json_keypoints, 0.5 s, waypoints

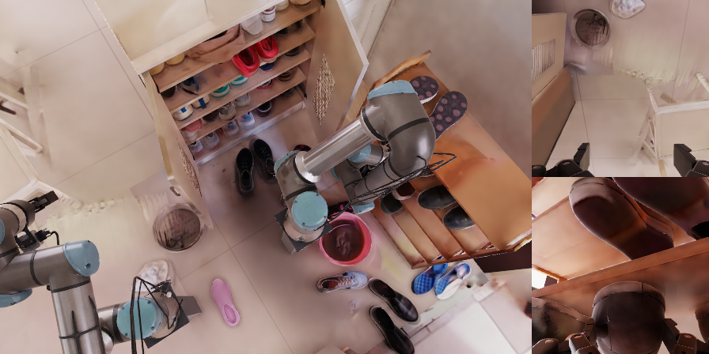R -45 -781 627, -43 -75 -50, 86 -50 0, 69. L 379 356 986, 47 -1 -88, 2 100 0, 87. Camera -148 -45 1979, 25 -16 -95, -53 -85 0
{"right": {"points": [7.1, -691.8, 687.8, -83.7, -759.0, 627.3, -6.3, -804.0, 627.5]}, "left": {"points": [323.2, 357.2, 1091.9, 380.6, 409.8, 986.1, 378.1, 302.9, 985.7]}}

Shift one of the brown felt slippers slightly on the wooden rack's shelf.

{"right": {"points": [9.9, -685.7, 685.1, -81.2, -752.8, 624.8, -3.4, -798.0, 624.8]}, "left": {"points": [323.2, 357.2, 1091.9, 380.6, 409.8, 986.1, 378.1, 302.8, 985.7]}}
